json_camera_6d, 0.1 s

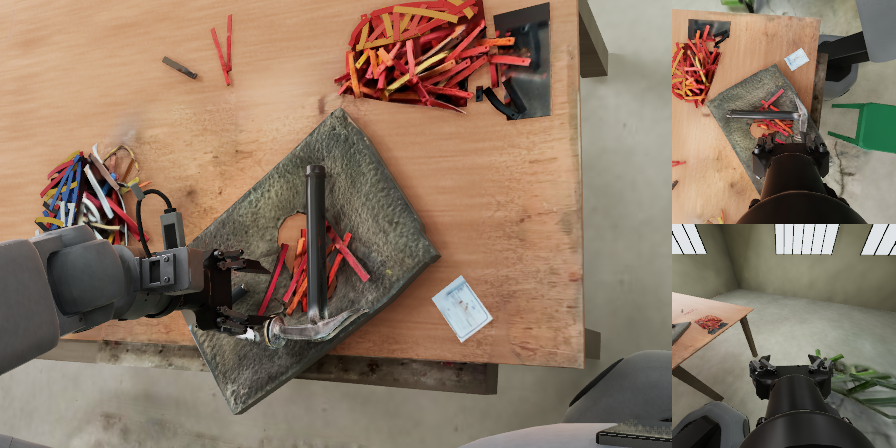R 671 -53 361, 7 -63 77, 83 -40 -40, 90. L -89 90 933, 55 14 82, 7 97 -22, 56. Camera 874, -47 -18 -86
{"right": {"position": [0.671, -0.053, 0.361], "rotation": [-0.558, -0.667, -0.494, 0.827, -0.398, -0.397], "gripper": 0.090}, "left": {"position": [-0.089, 0.090, 0.933], "rotation": [0.830, -0.181, -0.527, 0.075, 0.973, -0.217], "gripper": 0.056}}

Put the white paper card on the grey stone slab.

{"right": {"position": [0.671, -0.053, 0.361], "rotation": [-0.558, -0.667, -0.494, 0.827, -0.398, -0.397], "gripper": 0.090}, "left": {"position": [-0.066, 0.092, 0.922], "rotation": [0.833, -0.084, -0.547, -0.014, 0.985, -0.171], "gripper": 0.056}}
